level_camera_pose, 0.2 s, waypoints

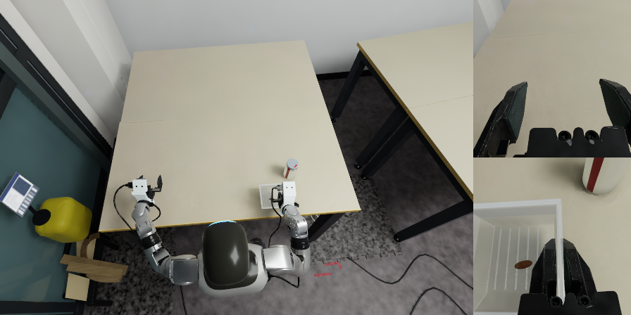R 166 1038 422, -10 58 81, 99 9 6, 5. L -378 950 463, -1 16 99, 100 -2 1, 71. Camera 1099, -2 86 50, 100 2 0
R542760356490558581599509506005 L405738366499516599600498501071

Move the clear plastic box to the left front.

R532760356481559579598509517000 L406738366499516599600499501072
